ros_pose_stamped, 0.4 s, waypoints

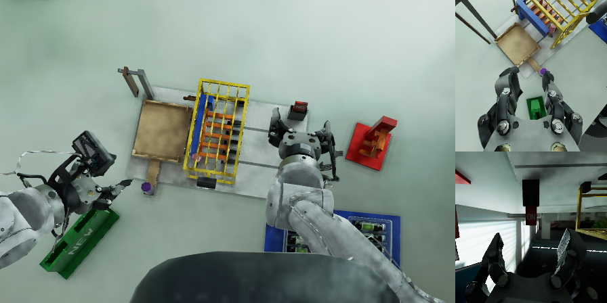R 473 -142 117, 80 -12 -58, 15 99 0, 105. L 355 217 143, 49 -56 -67, -76 -66 0, 40. Camera 183 5 1028, 24 0 -97, 0 -100 0
right_pose: {position: {x: 0.4731, y: -0.1422, z: 0.1168}, orientation: {x: 0.068, y: 0.886, z: -0.035, w: 0.457}}
right_gripper: {position: 0.1054}
left_pose: {position: {x: 0.3547, y: 0.2172, z: 0.1427}, orientation: {x: 0.832, y: -0.380, z: 0.369, w: 0.167}}
left_gripper: {position: 0.0396}

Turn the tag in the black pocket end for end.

right_pose: {position: {x: 0.4904, y: -0.1446, z: 0.1070}, orientation: {x: 0.068, y: 0.884, z: -0.038, w: 0.461}}
right_gripper: {position: 0.0530}
left_pose: {position: {x: 0.3548, y: 0.2172, z: 0.1427}, orientation: {x: 0.832, y: -0.379, z: 0.369, w: 0.167}}
left_gripper: {position: 0.0400}
